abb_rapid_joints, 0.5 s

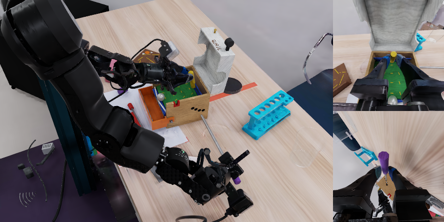R joints 20 19 37 36 66 -10 -61, 333 -271 47, 65 42 -63, -72 8 -69, 16. L joints -6 -1 40 69 -14 31 -2, 362 5 127, 94 -11 -32, -11 -99 0, 14. Camera -18 -644 771, 29 62 -73, 91 -43 0
T_ROB_R: MoveAbsJ [20.4,19.3,37.1,35.6,66.4,-10.0,-61.1], vmax, fine, tool0;
T_ROB_R: g_MoveTo 16.0;
T_ROB_L: MoveAbsJ [-5.6,-0.9,39.6,68.8,-14.2,30.9,-2.2], vmax, fine, tool0;
T_ROB_L: g_MoveTo 13.9;

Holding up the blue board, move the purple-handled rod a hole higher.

T_ROB_R: MoveAbsJ [18.9,15.8,37.0,40.4,66.0,-11.8,-59.9], vmax, fine, tool0;
T_ROB_R: g_MoveTo 0.0;
T_ROB_L: MoveAbsJ [-5.7,-0.3,40.0,68.8,-14.0,31.2,-1.7], vmax, fine, tool0;
T_ROB_L: g_MoveTo 0.0;
